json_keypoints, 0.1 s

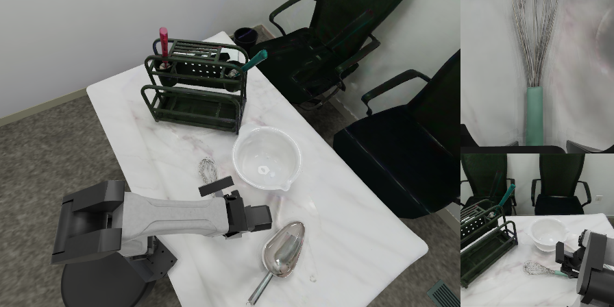R 213 -144 32, 22 34 -91, 88 -48 3, 60. Camera 136 -215 724, 34 29 -90, 65 -76 0
{"arm": {"points": [186.2, -185.1, 141.5, 177.6, -125.4, 30.3, 247.6, -163.5, 33.1]}}

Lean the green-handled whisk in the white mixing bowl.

{"arm": {"points": [179.8, -179.1, 127.0, 169.0, -116.9, 17.4, 238.8, -156.5, 17.4]}}
